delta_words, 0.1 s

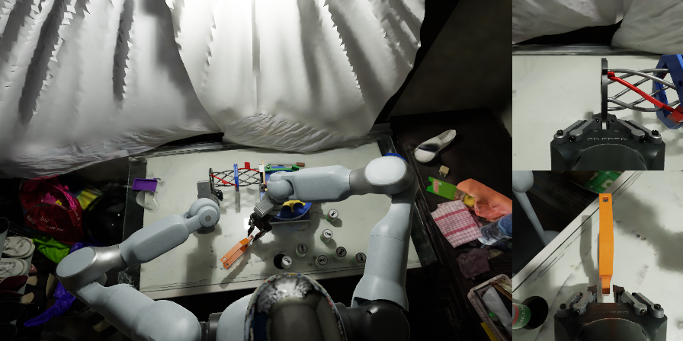R -24 1167 311, -37 86 -35, -69 0 72, 24. L -177 1113 495, -5 77 63, 100 -2 9, 7. Camera 1230, 0 89 46, 100 0 0

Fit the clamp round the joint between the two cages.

R left 2 down 4 near 1 tipaway 0 open 1 L right 2 up 1 tipaway 0 close 7
